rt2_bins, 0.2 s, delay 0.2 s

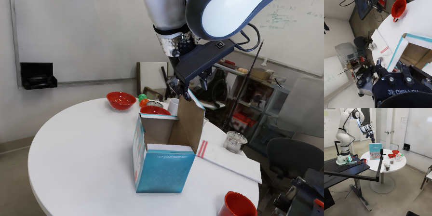R 531 16 322, -11 -64 -76, 26 72 -64, 55. Camera 247 504 504, 57 -70 -42, -69 -69 22

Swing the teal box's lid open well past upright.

0 115 111 122 153 122 114 93
